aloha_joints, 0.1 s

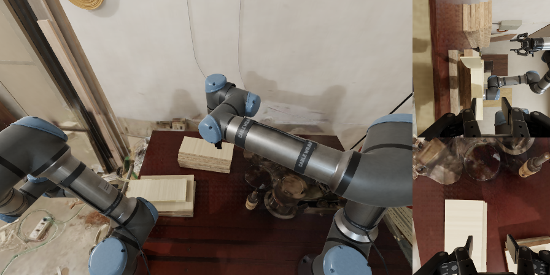R joints -36 -105 -84 -86 87 151, 457 11 256, -1 -9 -100, -99 13 0, 56. L joints -21 -125 -111 -122 67 89, 300 487 93, 4 -100 -3, 0 -3 100, 42. Camera -104 47 923, 66 3 -75, 3 -100 -1
[-0.358, -2.184, -1.939, -2.130, 1.171, 1.554, 0.48, -0.634, -1.826, -1.464, -1.498, 1.526, 2.631, 0.64]

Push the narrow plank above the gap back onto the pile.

[-0.335, -2.159, -1.868, -2.224, 1.194, 1.556, 0.48, -0.634, -1.826, -1.464, -1.498, 1.526, 2.631, 0.63]
